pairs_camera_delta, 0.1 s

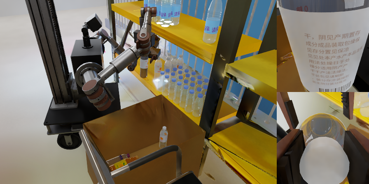R 49 -296 1483, 8 75 65, 84 30 -45, 28. L 57 -239 1550, -37 68 -63, -92 -21 32, 72. Camera 1332, 0 -83 -56

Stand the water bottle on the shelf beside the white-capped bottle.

R: position x=+0 y=+0 z=+0 grip=-28 | L: position x=-2 y=+3 z=-3 rotation rx=+0.0 ry=-0.2 rz=+0.3
